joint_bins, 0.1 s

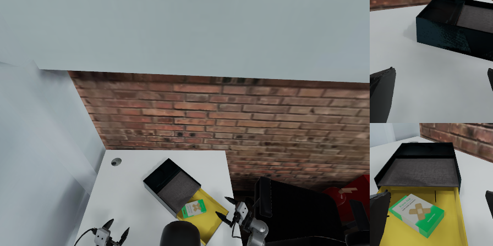R joints -8 -25 -38 -22 19 38 81, 258 -174 167, 56 81 -15, 82 -57 -5, 80. L joints 18 19 76 -39 -22 46 -81, 157 281 151, 89 -36 -27, -36 -93 6, 80. Camera -55 10 1051, 68 1 -73, 4 -100 2

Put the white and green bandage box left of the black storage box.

116 123 147 138 126 122 128 255 128 128 128 128 128 128 128 255
